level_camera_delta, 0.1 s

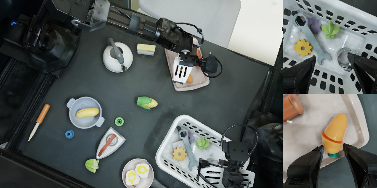R 162 726 224, 14 99 -9, -27 -4 -96, 32. L 232 640 -106, -1 95 32, 100 4 -9, 58. Camera 756, 1 98 18, 100 -1 0

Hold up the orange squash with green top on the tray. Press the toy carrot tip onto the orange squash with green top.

R499503504500499502517 L502527516503503497501
